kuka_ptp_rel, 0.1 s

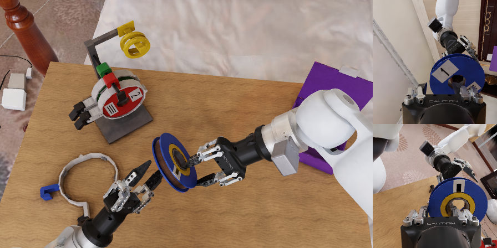R joints 32 41 -58 93 38 31 -67, 416 -3 362, -24 75 -62, 45 65 61, 43. L joints 15 -23 65 -126 26 19 -60, 406 62 408, 68 -55 48, 25 -44 -86, 57. Camera 154 -41 1076, 47 8 -88, 16 -99 0

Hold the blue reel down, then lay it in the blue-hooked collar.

R: GRIP(0.4)
L: PTP_REL {A1 -0.19, A2 -0.37, A3 -0.15, A4 0.04, A5 -0.15, A6 0.27, A7 0.29}
L: GRIP(58.4)
